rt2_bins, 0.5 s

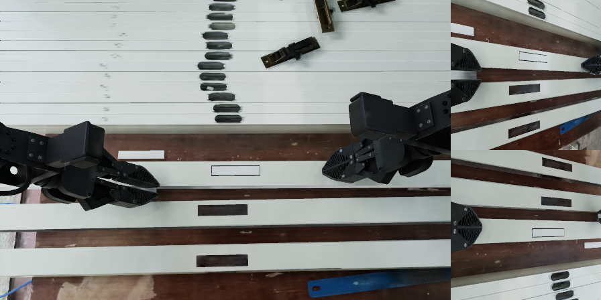R 397 -123 50, 0 50 -86, 100 -1 0, 0. L 367 158 41, 0 -69 -72, -100 1 0, 13. Camera 157 43 781, 35 0 -94, -1 -100 0

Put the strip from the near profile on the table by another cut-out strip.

0 128 128 128 128 128 128 255 128 127 128 128 128 128 190
